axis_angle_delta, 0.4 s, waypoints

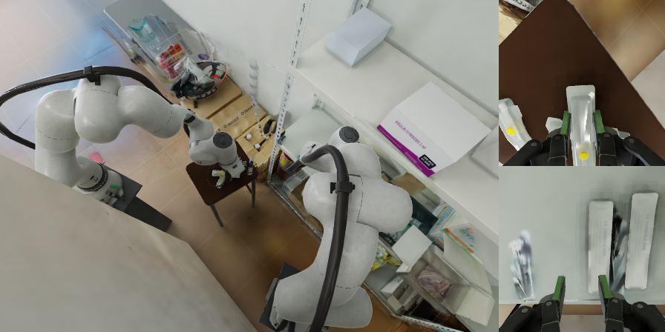R 566 -361 798, 13 1 -99, -35 -93 -6, 44. L 324 18 746, 0 -2 -100, -93 -37 1, 30. Camera -24 -264 1938, 33 17 -93, 46 -89 0

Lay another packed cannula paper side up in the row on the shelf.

right position: -5.6 3.8 3.4; rotation: 0.90 0.25 0.34 12.6; gripper: 4.3
left position: -0.1 1.0 4.4; rotation: -0.62 0.68 0.39 12.7; gripper: 0.0
